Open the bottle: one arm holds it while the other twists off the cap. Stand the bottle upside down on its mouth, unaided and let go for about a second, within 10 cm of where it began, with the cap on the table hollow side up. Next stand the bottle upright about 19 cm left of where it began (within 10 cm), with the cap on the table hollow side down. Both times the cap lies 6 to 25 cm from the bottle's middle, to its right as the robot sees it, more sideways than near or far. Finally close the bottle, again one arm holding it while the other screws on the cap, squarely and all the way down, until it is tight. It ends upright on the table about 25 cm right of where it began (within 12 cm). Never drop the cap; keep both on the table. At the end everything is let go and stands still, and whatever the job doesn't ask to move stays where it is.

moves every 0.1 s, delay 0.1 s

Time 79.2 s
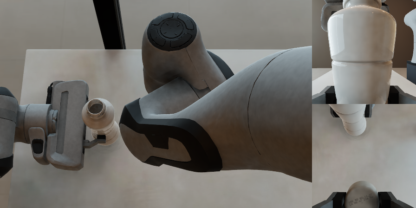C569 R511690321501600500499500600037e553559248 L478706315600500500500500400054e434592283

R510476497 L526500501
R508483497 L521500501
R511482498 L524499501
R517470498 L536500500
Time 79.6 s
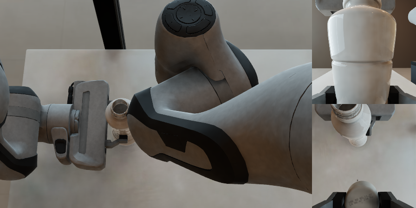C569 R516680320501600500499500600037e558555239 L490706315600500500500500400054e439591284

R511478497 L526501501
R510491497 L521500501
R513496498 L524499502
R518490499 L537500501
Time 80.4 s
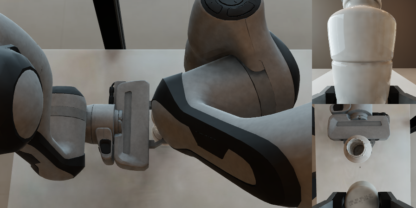C569 R527669318501600500501500600037e564551228 L513706315600500500500500400054e448591284

R513499499 L527502501
R512500498500500501490 L522501503
R515500498 L524501503
R521500498500501501490 L537501502
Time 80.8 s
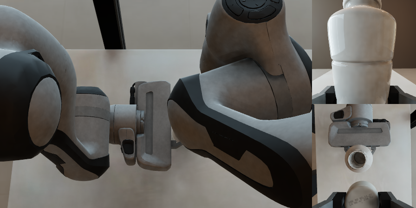C569 R533669317501600500501500600037e566551226 L525706315600500500500501400054e453592284

R512499499 L526502501
R511501498 L522502502
R515502498 L524502503
R522502498 L537503502
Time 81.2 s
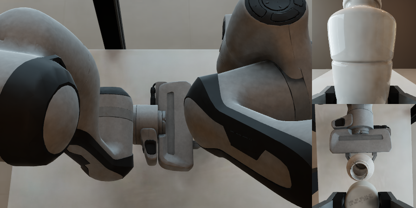C569 R540669316500600500502500600037e567550224 L537707315600500500500500400054e458594284

R514501499 L526503502
R512504500500500500490 L518505503
R514506500 L514506503
R518507501 L520507502
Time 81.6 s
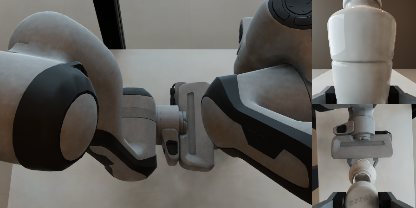C569 R546670315500600499503501600037e569550223 L547708315600500500500500400054e462597285

R513505501 L519506501
R509504501 L513504503
R507503501 L507503502
R507504501 L506504502
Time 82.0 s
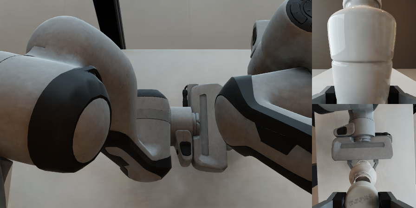C569 R552672315500600499503501600037e569550223 L554710315600500500500500400054e465600286

R506504501 L507504502
R506505501 L508504502
R507504501 L508504501
R507504501 L507504501
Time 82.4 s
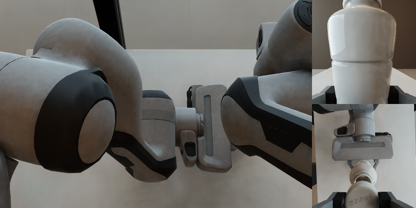C569 R554674315500600499503501600037e569550224 L557711315600500500500500400054e466602286

R505503501 L505504502
R503502502 L502504502
R501501502 L501504501
L500504501
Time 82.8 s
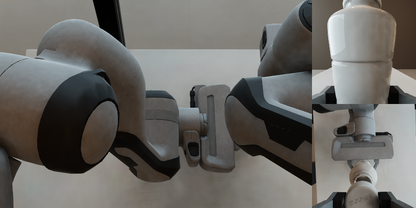C569 R556675315500600500503500600037e570550225 L558711315600500500500500400054e467602286

L500504501
L500504501
L500504501
L500504501
L500504501
L500504501
R499509499 L500504501
R499516499 L500504501
